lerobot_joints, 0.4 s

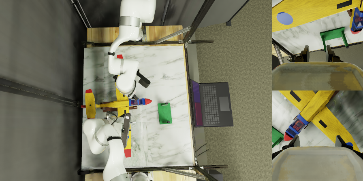R joints -6 5 -71 -1 67 214, 63 -44 230, 1 -1 -100, 75 -66 2, 88. L joints 29 -6 -57 -30 84 141, 57 160 237, -57 2 -82, -19 -97 11, 37. Camera 16 134 1284, -1 -17 -98, -100 3 0
{"right_j1.pos": -6.1, "right_j2.pos": 4.6, "right_j3.pos": -71.1, "right_j4.pos": -0.7, "right_j5.pos": 67.0, "right_j6.pos": 213.5, "right_grip.pos": 99, "left_j1.pos": 29.4, "left_j2.pos": -6.3, "left_j3.pos": -57.0, "left_j4.pos": -30.4, "left_j5.pos": 83.9, "left_j6.pos": 141.4, "left_grip.pos": 41}

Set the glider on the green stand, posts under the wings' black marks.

{"right_j1.pos": -6.1, "right_j2.pos": 4.6, "right_j3.pos": -71.1, "right_j4.pos": -0.7, "right_j5.pos": 67.0, "right_j6.pos": 213.5, "right_grip.pos": 100, "left_j1.pos": 21.4, "left_j2.pos": -6.5, "left_j3.pos": -51.5, "left_j4.pos": -16.0, "left_j5.pos": 69.7, "left_j6.pos": 164.5, "left_grip.pos": 42}
